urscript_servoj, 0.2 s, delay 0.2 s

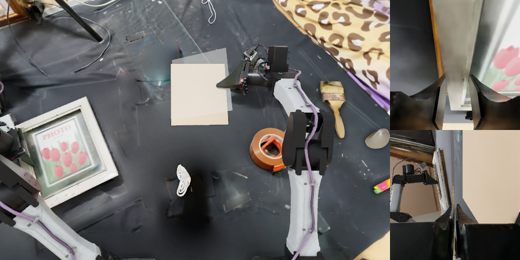R joints -1 153 122 -16 -67 42, 561 -74 78, 28 92 -28, -2 -29 -96, 2. L joints 44 141 126 -78 -1 17, 300 537 46, -5 -4 -100, 45 -89 1, 31. Camera 64 22 827, 40 -1 -91, -2 -100 0
servoj([-0.0174, 2.6702, 2.1325, -0.2765, -1.1725, 0.7346]) # right
rq_move(249) # right
servoj([0.7648, 2.4669, 2.1913, -1.3594, -0.0108, 0.3005]) # left
rq_move(165) # left

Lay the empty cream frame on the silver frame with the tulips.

servoj([-0.0150, 2.7003, 2.1078, -0.2165, -1.1700, 0.7121]) # right
rq_move(255) # right
servoj([0.7605, 2.4634, 2.1741, -1.2958, -0.0119, 0.2962]) # left
rq_move(224) # left
